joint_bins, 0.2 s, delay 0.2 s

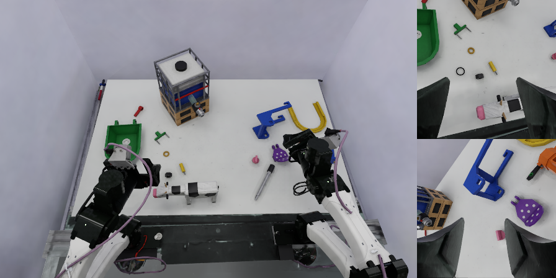R joints 11 43 32 -14 17 52, 289 -273 200, 91 -12 -39, -36 -67 -64, 54. L joints -25 18 37 -39 -9 -20, 187 243 227, 92 -23 -33, -14 -95 27, 93. Camera -169 60 981, 52 -3 -86, -3 -100 2

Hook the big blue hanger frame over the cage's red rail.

107 160 130 154 87 134 96 128 128 128 128 128 128 255
